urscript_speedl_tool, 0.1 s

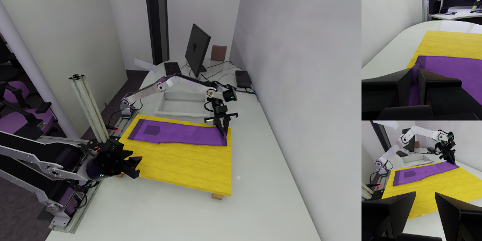R -161 467 362, 44 54 72, 86 0 -52, 44. L 211 554 565, 16 57 -80, -99 13 -11, 14. Camera 679, 0 64 77, 100 0 0

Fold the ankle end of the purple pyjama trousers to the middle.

speedl(in_tool([0.000, 0.000, 0.000, 0.00, 0.00, 0.00]), a=5) # right
rq_move(126) # right
speedl(in_tool([0.079, 0.008, -0.070, -0.05, 0.01, 0.67]), a=5) # left
rq_move(255) # left
